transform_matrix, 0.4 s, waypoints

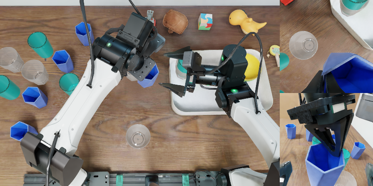R 318 -30 280, 19 97 -13, 97 -18 14, 87. L 349 38 254, 33 -25 -91, -66 -75 -3, 5. Camera 35 51 906, 32 -1 -95, -1 -100 1
right matrix: -0.116 0.974 0.193 0.318 0.149 -0.175 0.973 -0.030 0.982 0.142 -0.125 0.280; gripper: 0.087
left matrix: 0.672 -0.662 0.333 0.349 -0.612 -0.749 -0.254 0.038 0.417 -0.033 -0.908 0.254; gripper: 0.005

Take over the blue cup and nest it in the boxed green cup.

right matrix: -0.025 0.979 0.203 0.326 0.124 -0.198 0.972 0.024 0.992 0.050 -0.116 0.248
left matrix: 0.672 -0.662 0.333 0.349 -0.612 -0.749 -0.254 0.038 0.417 -0.033 -0.908 0.255; gripper: 0.000
